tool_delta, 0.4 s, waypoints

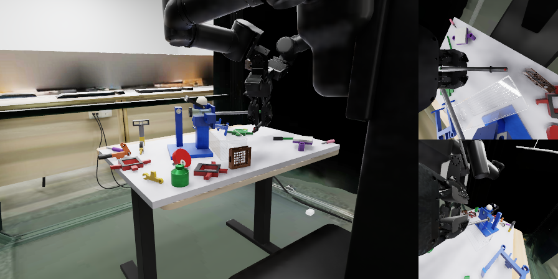R 152 90 1100, -64 31 -70, -7 89 46, 35. L 191 210 1001, 9 97 22, -94 1 34, 12. Camera 313, 0 26 96, 100 0 0

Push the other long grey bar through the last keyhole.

R500500500500500500501 L509509477511498541488
